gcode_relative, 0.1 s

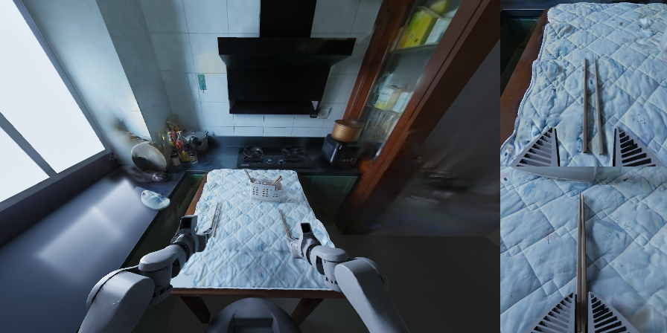R 433 -181 20, 64 7 -76, 11 -99 0, 10. L 435 232 101, 75 0 -67, 0 -100 0, 60. Base. Camera 53 23 699, 84 0 -55, 0 -100 0

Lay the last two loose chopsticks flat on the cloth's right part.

T1 G91 G1 X-0.6 Y0.8 Z6.7 A-0.1 B0.0 C0.2 S0.0
T2 G91 G1 X0.0 Y0.0 Z0.0 A0.0 B0.0 C0.0 S61.4
